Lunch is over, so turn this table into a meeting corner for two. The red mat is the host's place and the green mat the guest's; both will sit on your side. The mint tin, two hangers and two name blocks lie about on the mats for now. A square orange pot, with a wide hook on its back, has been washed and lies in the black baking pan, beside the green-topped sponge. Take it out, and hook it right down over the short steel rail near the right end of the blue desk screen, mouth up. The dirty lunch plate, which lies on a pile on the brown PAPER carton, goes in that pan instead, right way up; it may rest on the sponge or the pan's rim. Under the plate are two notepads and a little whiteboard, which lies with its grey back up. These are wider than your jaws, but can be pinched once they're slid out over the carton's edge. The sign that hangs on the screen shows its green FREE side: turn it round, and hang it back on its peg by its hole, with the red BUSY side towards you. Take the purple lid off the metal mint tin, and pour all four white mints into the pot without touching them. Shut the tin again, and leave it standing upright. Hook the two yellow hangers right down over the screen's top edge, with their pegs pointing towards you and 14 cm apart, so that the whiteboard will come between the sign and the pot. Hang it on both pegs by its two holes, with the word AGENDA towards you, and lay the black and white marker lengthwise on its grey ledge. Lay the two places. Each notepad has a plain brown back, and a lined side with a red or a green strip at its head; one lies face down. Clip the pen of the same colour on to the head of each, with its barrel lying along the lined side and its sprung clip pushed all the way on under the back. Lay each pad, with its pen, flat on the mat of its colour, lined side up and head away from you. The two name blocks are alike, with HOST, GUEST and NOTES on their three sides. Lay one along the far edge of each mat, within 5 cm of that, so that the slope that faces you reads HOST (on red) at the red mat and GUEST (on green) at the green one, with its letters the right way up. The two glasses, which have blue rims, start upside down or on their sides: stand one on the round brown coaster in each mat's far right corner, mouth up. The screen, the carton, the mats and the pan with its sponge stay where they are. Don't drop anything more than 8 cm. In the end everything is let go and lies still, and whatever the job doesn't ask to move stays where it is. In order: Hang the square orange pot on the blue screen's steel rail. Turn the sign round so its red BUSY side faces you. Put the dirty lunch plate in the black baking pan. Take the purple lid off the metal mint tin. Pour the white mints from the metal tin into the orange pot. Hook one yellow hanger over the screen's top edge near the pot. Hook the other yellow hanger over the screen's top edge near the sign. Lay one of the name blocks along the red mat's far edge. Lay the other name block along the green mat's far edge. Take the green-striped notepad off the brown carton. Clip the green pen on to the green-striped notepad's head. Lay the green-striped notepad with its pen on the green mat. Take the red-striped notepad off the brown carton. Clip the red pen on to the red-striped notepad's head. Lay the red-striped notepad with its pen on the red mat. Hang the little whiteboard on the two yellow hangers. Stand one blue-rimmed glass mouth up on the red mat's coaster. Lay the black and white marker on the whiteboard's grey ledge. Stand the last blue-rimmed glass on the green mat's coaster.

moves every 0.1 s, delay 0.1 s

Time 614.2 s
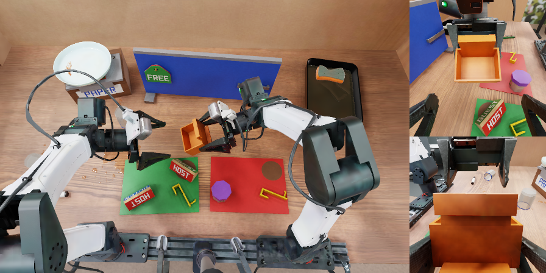C563 R497661331406527478478503597076 L478657326592534520522498402095

R500497502
R500497502
R500497502
R500497502
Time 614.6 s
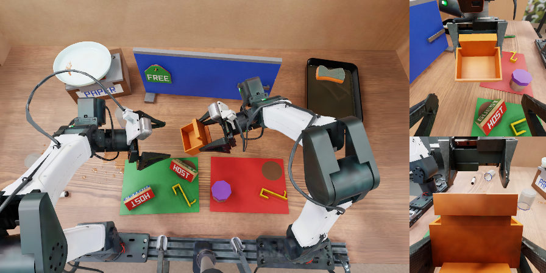C563 R497661331406527478478502597076 L478657327592534520522498402095

R500497502
R500498502
hold
hold
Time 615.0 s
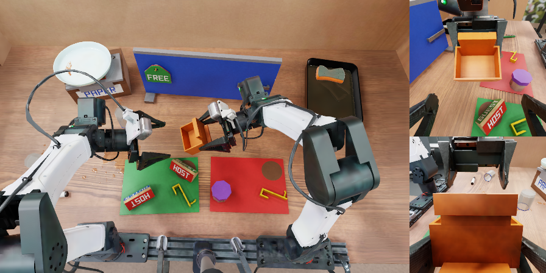C563 R497661331406527478478502597076 L478657327592534520522498402095

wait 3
L503500501
L506500503500501499500
L509502502
L511505501497500499500
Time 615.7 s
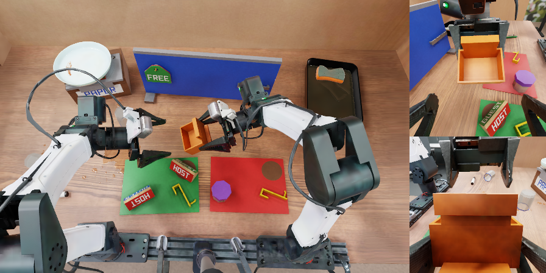C563 R497661331406527478478502597076 L479655328592533521521503402095

L508506499495500499500
L507510495492499499500
L508512495493499499500
L508513494493500499500
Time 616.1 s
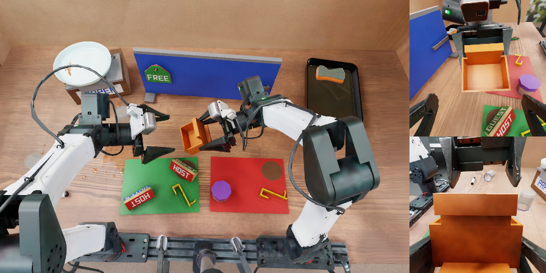C563 R497661331406527478478502597076 L481654331592531522521505402095

L508515492492500500500
L508515493493500500500
L508516493493499500500
L505516493493499500500
